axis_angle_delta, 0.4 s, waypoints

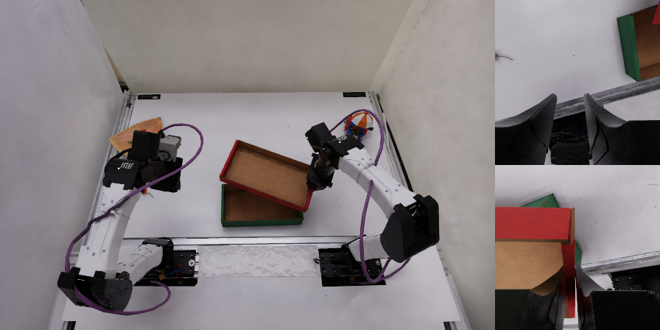R 222 -185 113, 19 3 -98, -35 -93 -10, 8. L 199 260 184, 47 -18 -86, -25 -97 6, 36. Camera -181 18 937, 51 1 -86, 0 -100 -1

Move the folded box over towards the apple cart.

right position: -10.9 1.4 -0.5; rotation: -0.25 0.94 0.25 4.6; gripper: 0.0
left position: 0.3 1.0 0.9; rotation: 0.17 -0.64 -0.75 12.4; gripper: 3.6
